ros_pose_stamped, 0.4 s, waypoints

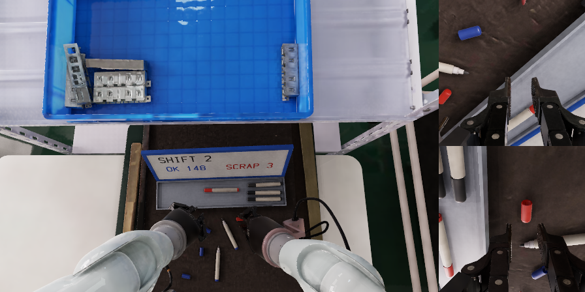R 418 -5 75, 16 28 -95, -97 -14 -21, 23. L 435 119 106, 18 -11 -98, 67 75 4, 18. Camera 452 25 871, 22 6 -97, 5 -100 -5
right_pose: {position: {x: 0.4181, y: -0.0049, z: 0.0752}, orientation: {x: -0.754, y: 0.636, z: 0.030, w: 0.163}}
right_gripper: {position: 0.0227}
left_pose: {position: {x: 0.4353, y: 0.1189, z: 0.1059}, orientation: {x: 0.356, y: 0.928, z: -0.019, w: 0.103}}
left_gripper: {position: 0.0182}

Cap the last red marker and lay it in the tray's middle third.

right_pose: {position: {x: 0.4181, y: -0.0049, z: 0.0752}, orientation: {x: -0.754, y: 0.635, z: 0.031, w: 0.163}}
right_gripper: {position: 0.0242}
left_pose: {position: {x: 0.4067, y: 0.1568, z: 0.1025}, orientation: {x: 0.144, y: 0.987, z: -0.037, w: 0.059}}
left_gripper: {position: 0.0177}
